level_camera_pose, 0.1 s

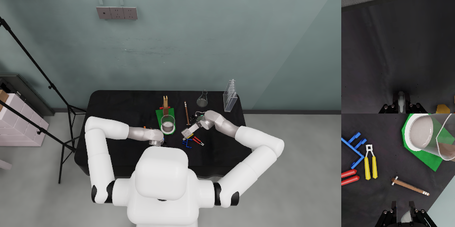R 166 1124 620, -22 88 43, -58 -47 66, 23. L -45 1229 505, 4 97 25, -99 0 15, 11. Camera 1243, 1 85 52, 100 -2 0
R542781405478588543442453566023 L489807376504597525401500515011

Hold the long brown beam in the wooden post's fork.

R541782408481588543429458556023 L489807376504597525401500515000
